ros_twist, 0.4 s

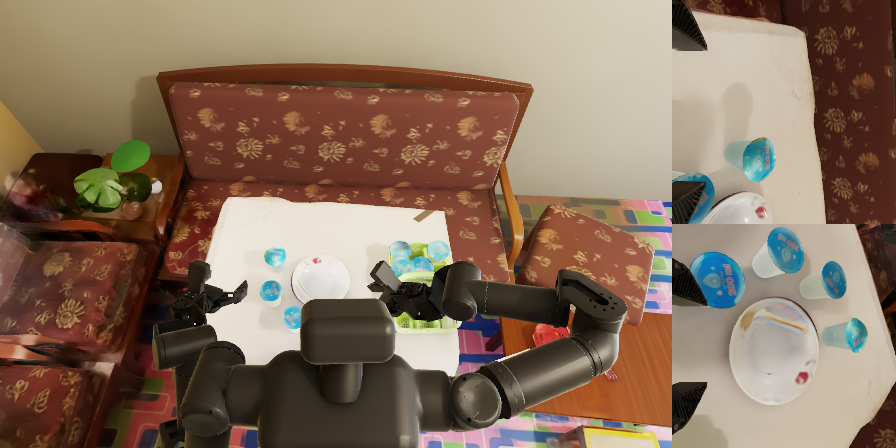R 333 -64 136, 32 56 -76, 85 -52 -2, 69. L 375 328 150, 78 -23 -58, -26 -96 3, 108. Camera -140 2 1232, 55 2 -84, 4 -100 0

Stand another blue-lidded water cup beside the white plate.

right_twist: {linear: {x: 0.095, y: -0.112, z: 0.021}, angular: {x: 0.09, y: -0.05, z: 0.04}}
right_gripper: {position: 0.070}
left_twist: {linear: {x: 0.000, y: 0.000, z: 0.000}, angular: {x: 0.00, y: 0.00, z: 0.00}}
left_gripper: {position: 0.108}
